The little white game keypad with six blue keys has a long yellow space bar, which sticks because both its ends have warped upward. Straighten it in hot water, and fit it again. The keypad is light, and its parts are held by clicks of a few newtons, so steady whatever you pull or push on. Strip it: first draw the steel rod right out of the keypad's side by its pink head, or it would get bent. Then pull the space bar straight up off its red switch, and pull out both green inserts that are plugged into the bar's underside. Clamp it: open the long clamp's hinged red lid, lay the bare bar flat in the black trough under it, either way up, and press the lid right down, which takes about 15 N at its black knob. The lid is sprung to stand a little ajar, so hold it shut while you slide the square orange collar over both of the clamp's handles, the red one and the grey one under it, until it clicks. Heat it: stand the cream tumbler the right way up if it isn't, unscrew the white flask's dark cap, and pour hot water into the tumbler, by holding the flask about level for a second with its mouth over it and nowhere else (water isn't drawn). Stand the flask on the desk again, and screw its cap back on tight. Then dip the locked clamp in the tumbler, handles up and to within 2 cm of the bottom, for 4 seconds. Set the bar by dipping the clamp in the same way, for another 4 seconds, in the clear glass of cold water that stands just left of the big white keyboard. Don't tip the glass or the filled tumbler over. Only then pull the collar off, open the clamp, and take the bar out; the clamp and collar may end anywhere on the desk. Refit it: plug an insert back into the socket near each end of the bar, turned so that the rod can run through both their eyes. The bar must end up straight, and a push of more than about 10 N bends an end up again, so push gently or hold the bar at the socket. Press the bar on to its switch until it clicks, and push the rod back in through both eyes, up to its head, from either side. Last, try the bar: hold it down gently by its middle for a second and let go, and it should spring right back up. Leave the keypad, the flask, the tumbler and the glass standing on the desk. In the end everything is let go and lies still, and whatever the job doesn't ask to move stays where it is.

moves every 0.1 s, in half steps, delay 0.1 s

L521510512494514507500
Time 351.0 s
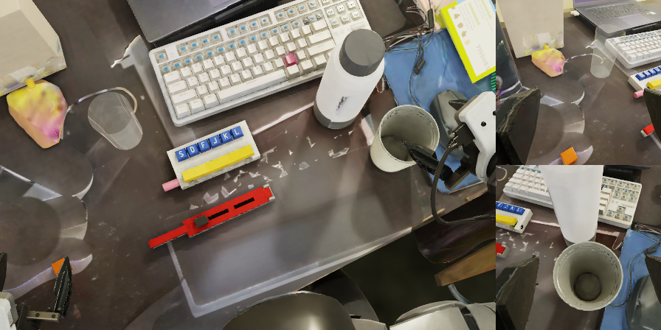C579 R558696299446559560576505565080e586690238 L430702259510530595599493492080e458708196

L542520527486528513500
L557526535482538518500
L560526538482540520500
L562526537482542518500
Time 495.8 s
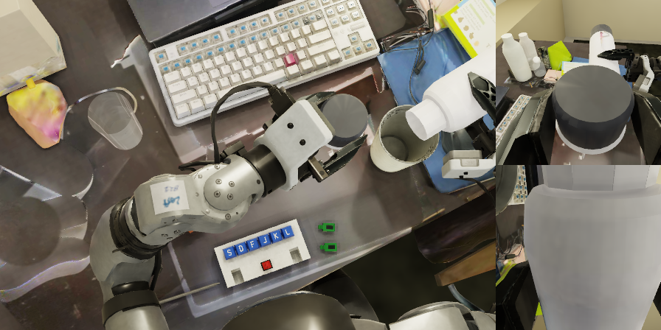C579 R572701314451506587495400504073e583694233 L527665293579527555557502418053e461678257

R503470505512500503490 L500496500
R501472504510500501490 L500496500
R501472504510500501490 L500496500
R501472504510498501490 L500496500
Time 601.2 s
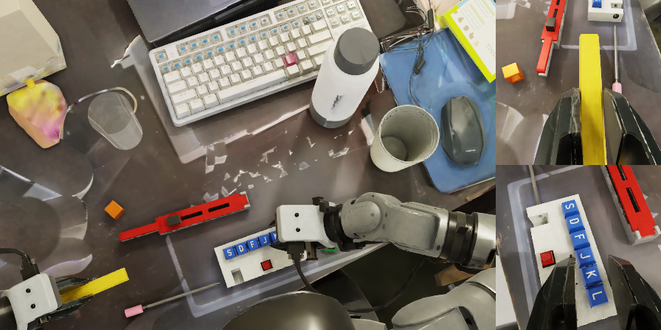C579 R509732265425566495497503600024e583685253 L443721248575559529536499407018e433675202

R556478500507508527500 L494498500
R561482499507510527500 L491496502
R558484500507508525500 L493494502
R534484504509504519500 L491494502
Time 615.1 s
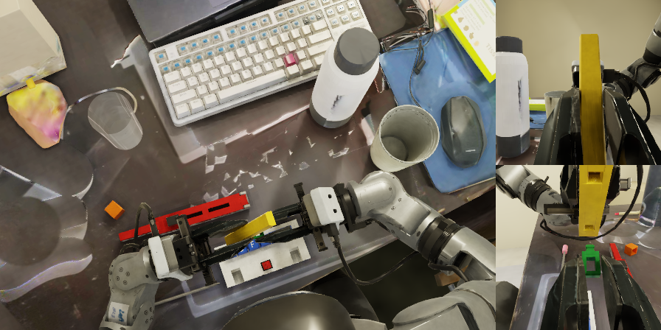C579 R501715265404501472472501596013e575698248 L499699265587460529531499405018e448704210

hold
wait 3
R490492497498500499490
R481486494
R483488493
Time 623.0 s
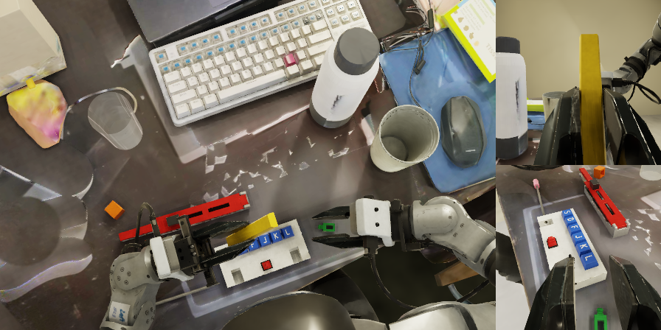C579 R523726268408539501503503600025e589682239 L499699265587460528530499405018e448704210

R537532511501510482500e503498482
R543536510501512482500
R537530509501508484500
R529528506501506490500
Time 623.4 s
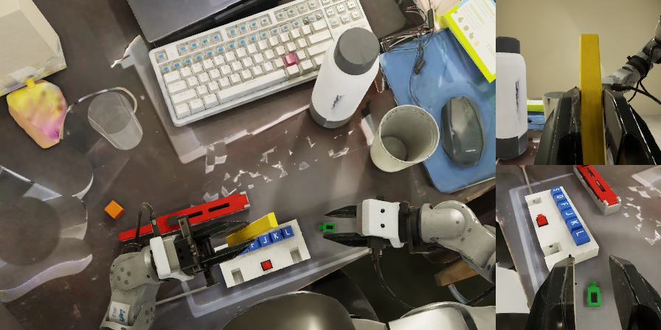C579 R528730269411546507508502600025e590681237 L499699265587460528530499405018e448704210

R522526504500504492500
R520528504500502494500
R517526499
R518526497
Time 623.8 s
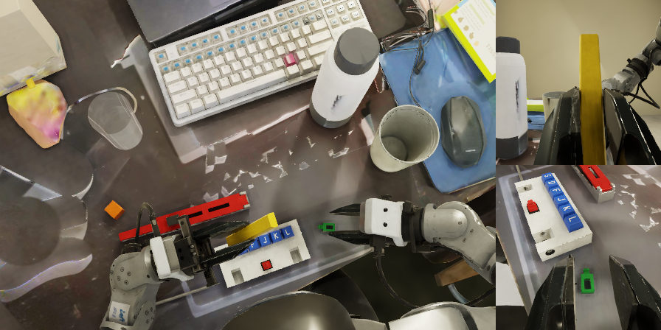C579 R530733270412547509510500599025e589683236 L499699265587460528530499405018e448704210

R518526497497502495500
R517524499
R515518498
R516512496497500495500
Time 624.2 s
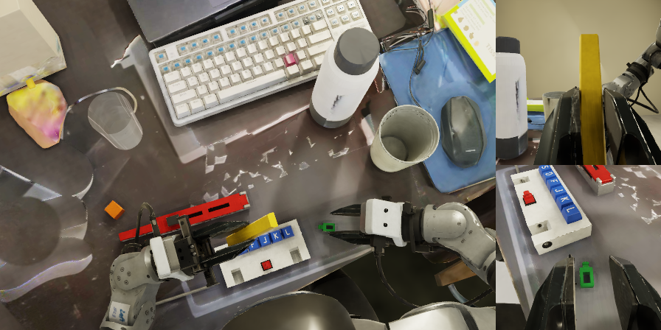C579 R530736271412547509511500599025e588685236 L499699265587460528530499405018e448704210

R514510496
R511510497
R511510497
R511508497
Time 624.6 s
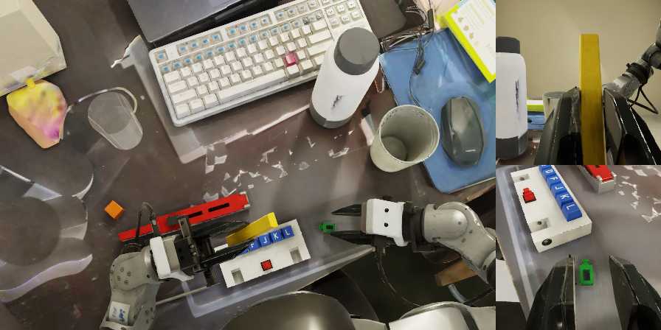C579 R530736271412547509510500599025e588685236 L499699265587460528530499405018e448704210

R511508497
R511508497
R512508495
R512508495
R512508495
R513510498
R513510498
R511508497
R509506496
R507506498
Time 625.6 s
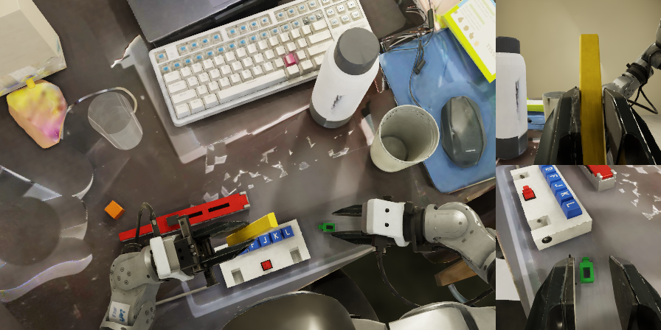C579 R531737270413548509510501599025e588685236 L499699265587460528530499405018e448704210

R507506498
R507506498
R509506498
R507504498
R507504498
R507504498
R507504498
R507504498
R507504498
R507504498
R504504499
R504502501
R504502501
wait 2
R498514501501498498500
R494524500
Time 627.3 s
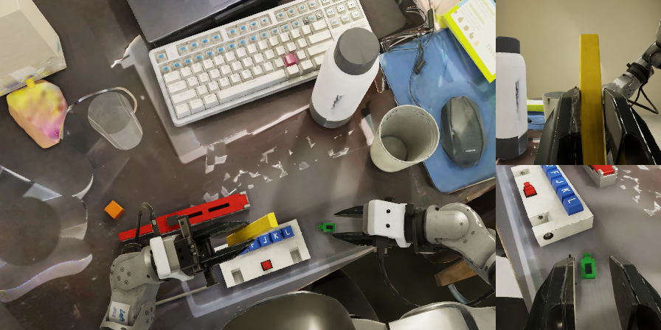C579 R532737270413549509510501599025e588685236 L499699265587460528530499405018e448704210

R490528499500496500500
R495522496
R496518499500496500500
R496518499
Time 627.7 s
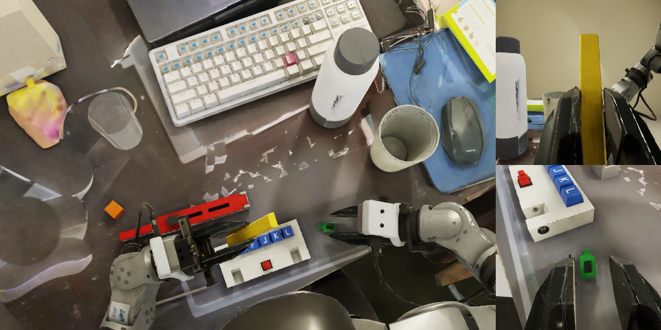C579 R531741270413549507509501600025e586688236 L499699265587460528530499405018e448704210

R494516498
R497518497
R499516498
R498514499
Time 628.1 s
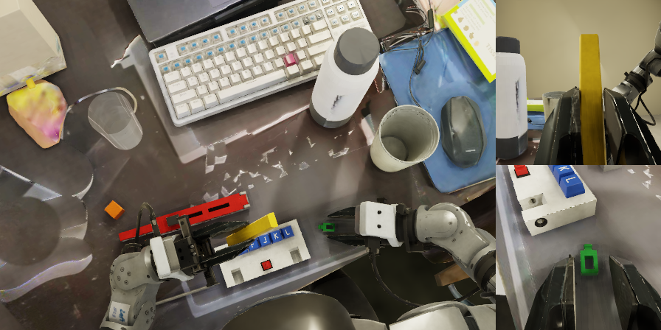C579 R530744270413550507508501600025e585691237 L499699265587460528530499405018e448704210

R498506499
R499504498
R499504498498498499474
R499504498498498499474
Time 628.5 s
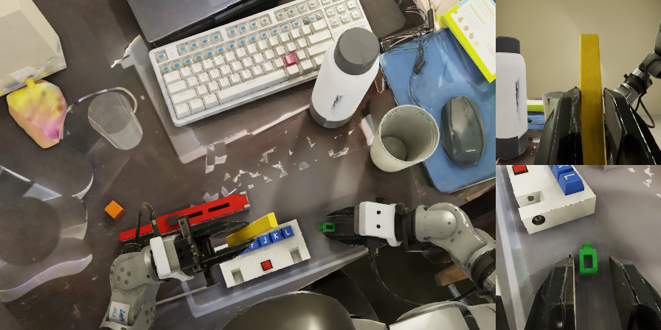C579 R530745270413549507508500600019e584692237 L499699265587460528530499405018e448704210

R501504498498498499487
R501504498498500499488
R501504498498500499488
R499504498
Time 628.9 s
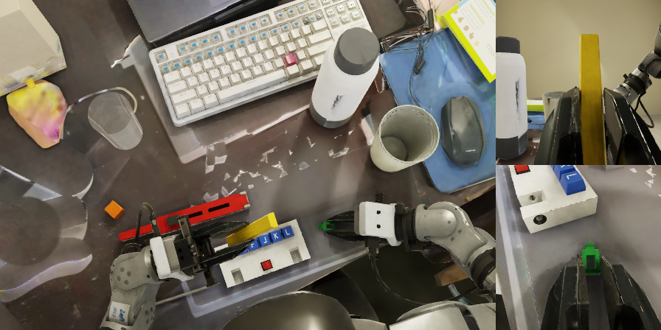C579 R530745270413549506507500600013e585691237 L499699265587460528530499405018e448704210

R501504498
R501504498
R501504498
R499504498
R499504498
R499504498
R501504498
R499504498
R501504498
R501504498
hold
R501504498
R501504498
R499474498
R497444497498498501490
R492420498500498506490
R476404510502494521490
R469404506500488529490
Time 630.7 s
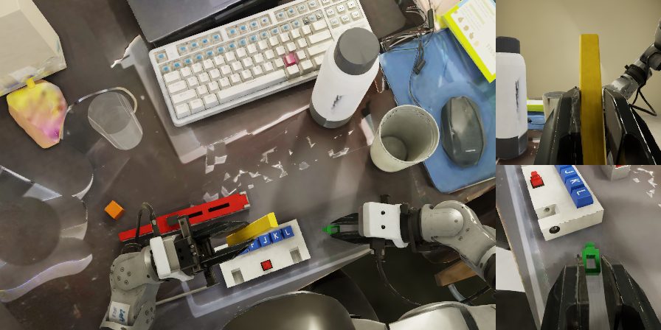C579 R531738269413550503504502600013e588686237 L499699265587460528530499405018e448704210

R474420505500488527490
R472418502502484530490
R470412502501482534490
R477428502502486528490
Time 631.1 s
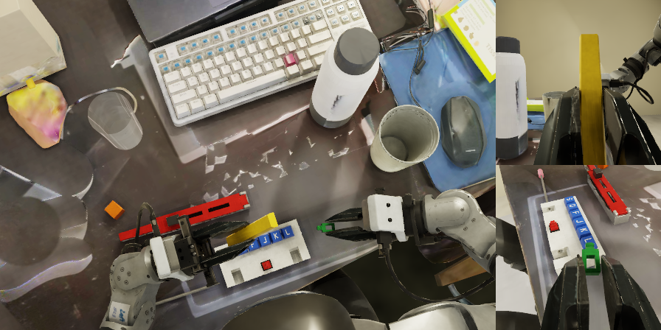C579 R527726268407537494496505600013e589682239 L499699265587460528530499405018e448704210

R477426502500486527490
R475418499501484532490
R479430502500486527490e496506505
R479428500500486527490
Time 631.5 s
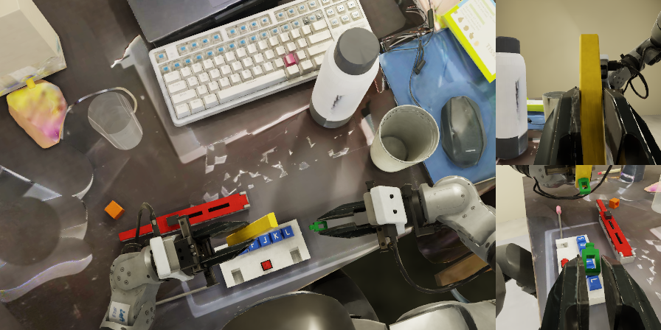C579 R523715267404522485486505599013e589682241 L499699265587460528530499405018e448704210

R477424500500486527490
R481430501501486525490
R480440503502490521490
R480448505501492517490
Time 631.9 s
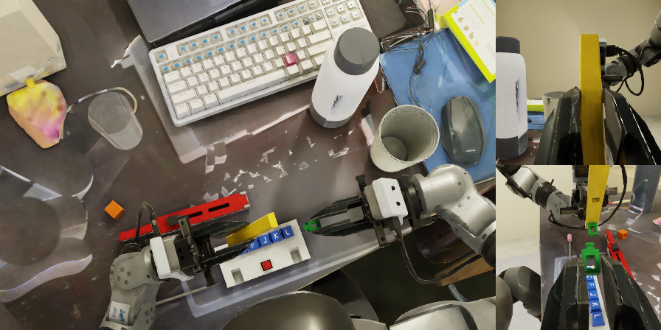C579 R520705267403510477477505597013e588683242 L499699265587460528530499405018e448704210

R478452504501492517490
R482458505502494515490
R489470503501496511490
R489476503502498507490
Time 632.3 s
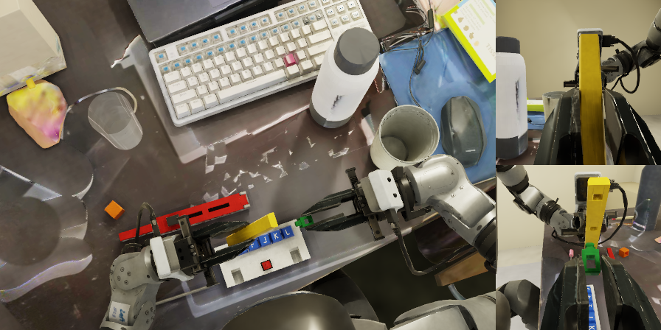C579 R517699267404503473473503596013e587684245 L499699265587460528530499405018e448704210

R486478504503500505490
R483478508
R483478508
R483478508
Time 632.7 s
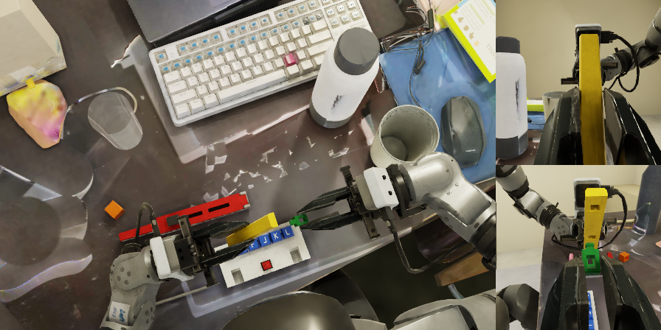C579 R515698268404502472472503596013e587684246 L499699265587460528530499405018e448704210

R486480506
R490484505
R495486503
R498486501503500505490
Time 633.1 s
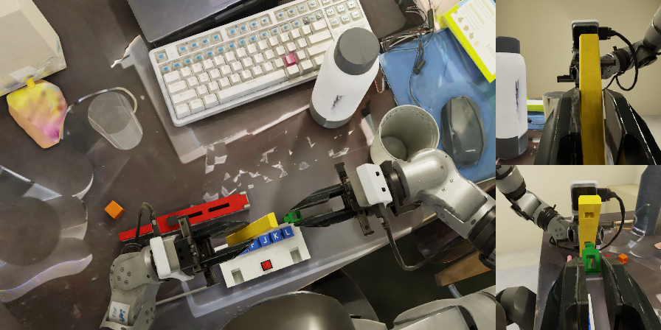C579 R513697269404503472472503596013e586684247 L499699265587460528530499405018e448704210

R498486501503500505490
R498486501503500505490
R497486503503500505490
R499486504503500505490
R499486504503500505490
R499486504503500505490
R499486504503500505490
R499486504503500505490
R499486504503500505490
R499488504503500505490
R499490502
R499490504
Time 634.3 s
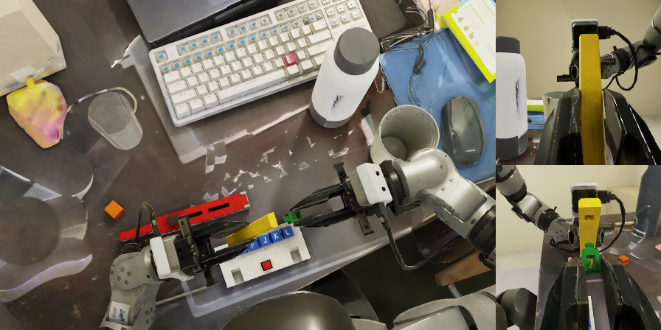C579 R513696269404502472472504596013e586684247 L499699265587460528530499405018e448704210

R497490503
R499490504
R499490502
R499492502
R499490502
R499492502
R499492502
R499490502
R499490502
R499490502
R499492502
R499492502
R494486500
R488482499
R483478495
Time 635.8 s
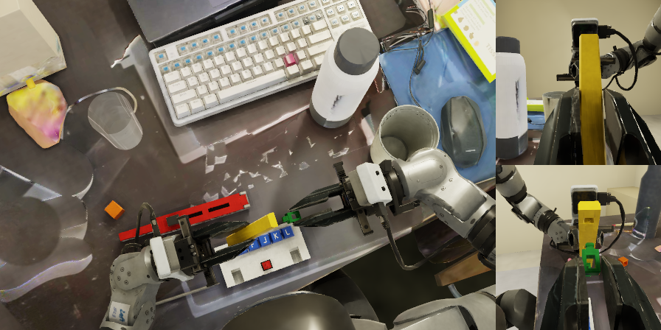C579 R512695268404501472472503596013e586684248 L499699265587460528530499405018e448704210

R483478495
R488484497
R494488500
R498492501
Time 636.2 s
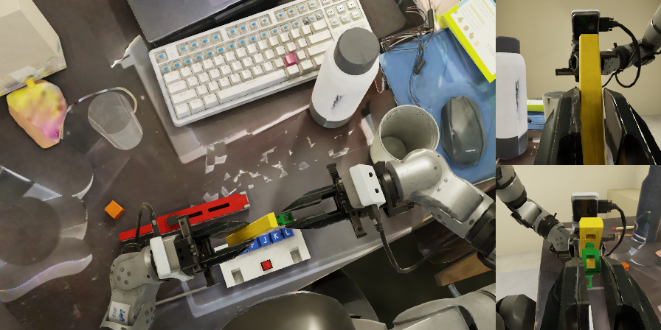C579 R510693268404501472472503596013e586683248 L499699265587460528530499405018e448704210

R498494501
R499494502
R499494502
R499494502
R499494502
R499494502
R499496502
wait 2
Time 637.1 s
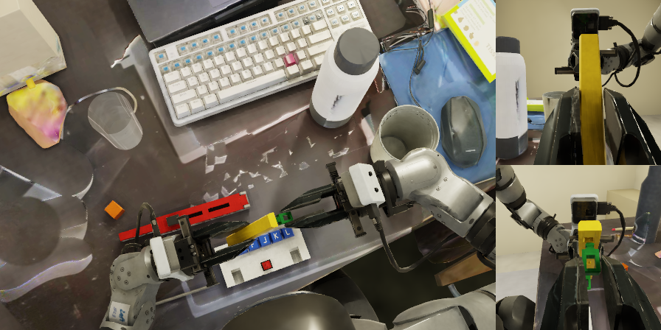C579 R510693268404501472472503596013e586683249 L499699265587460528530499405018e448704210

hold
R498498499
R499498498500502500490
R497498497
R495498496
R492498498
R492498498
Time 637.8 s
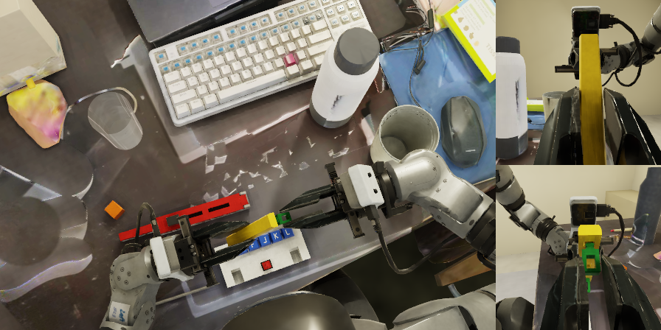C579 R509692268404500473473502596013e586683249 L499699265587460528530499405018e448704210

R495498496
R497498497
R497498497
R499498498
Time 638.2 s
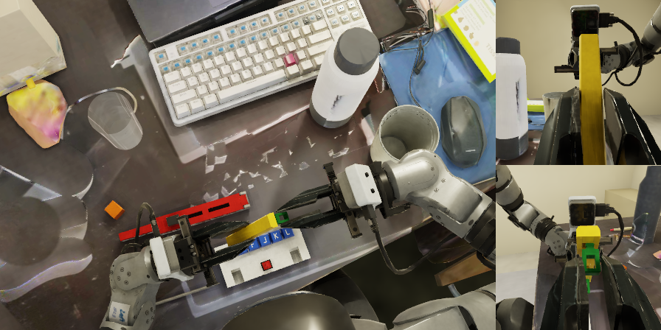C579 R508692268404501473473503596013e586683249 L499699265587460528531500405018e448704210

R499498496
R499498496
R499498496
hold
hold
R499500498
R497502497
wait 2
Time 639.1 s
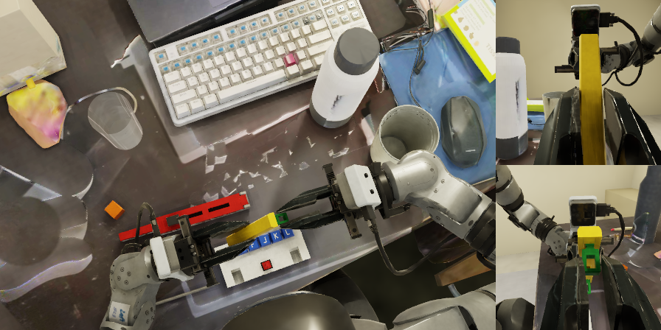C579 R508692267404501473473503596013e586683249 L499699265587460528530499405018e448704210

hold
hold
hold
R498500499
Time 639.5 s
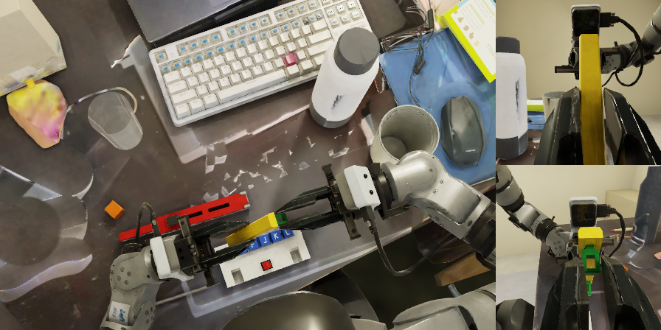C579 R508692267404501473473503596013e586683249 L499699265587460528530499405018e448704210

R496500499
R494498498
R494498498
R496500499
